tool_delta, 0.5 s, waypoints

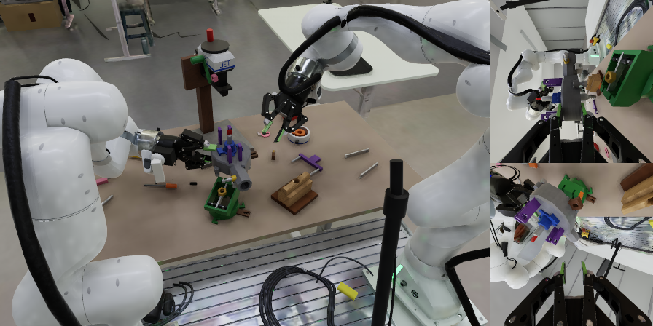R 70 563 751, -48 53 -70, 84 50 -20, 36. L -91 664 791, 98 1 -21, -1 100 -1, 41. Camera 834, 0 66 75, 100 0 0

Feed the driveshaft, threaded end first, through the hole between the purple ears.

R494489500470512471501 L500500500500500500460
